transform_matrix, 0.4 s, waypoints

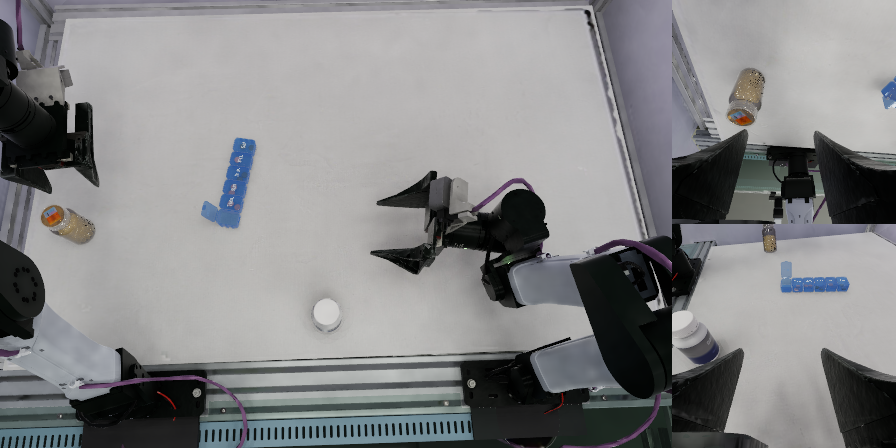R 239 -80 101, 17 99 -2, 99 -17 -3, 80. L 317 392 144, 3 1 -100, 10 -99 0, 68. Camera 30 1 795, 30 -1 -95, -3 -100 0
right matrix: 0.028 0.986 0.167 0.239 0.014 -0.167 0.986 -0.080 1.000 -0.025 -0.018 0.101; gripper: 0.080
left matrix: 0.994 0.102 0.025 0.317 0.102 -0.995 0.005 0.392 0.026 -0.003 -1.000 0.144; gripper: 0.068

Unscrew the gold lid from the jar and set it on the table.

right matrix: 0.014 0.992 0.128 0.227 0.008 -0.128 0.992 -0.082 1.000 -0.012 -0.009 0.103
left matrix: 0.995 0.093 -0.020 0.278 0.094 -0.996 0.002 0.443 -0.020 -0.004 -1.000 0.127
